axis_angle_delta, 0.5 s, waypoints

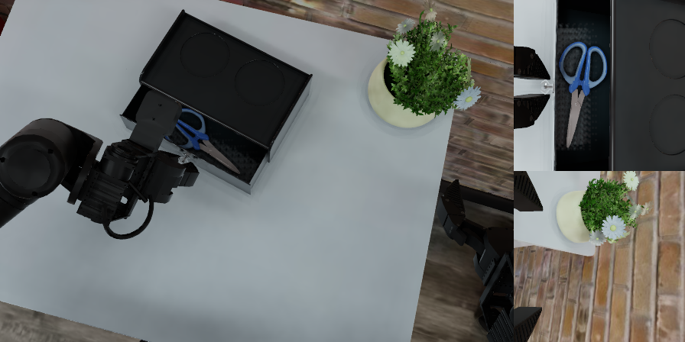R 478 -218 130, 81 15 -57, 17 -98 -2, 108. L 389 241 34, 36 -6 -93, -20 -98 -1, 19. Camera 157 37 1010, 26 8 -96, 30 -95 0

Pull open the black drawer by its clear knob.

left position: -2.9 0.5 0.0; rotation: -0.77 0.62 -0.12 0.6; gripper: 0.0
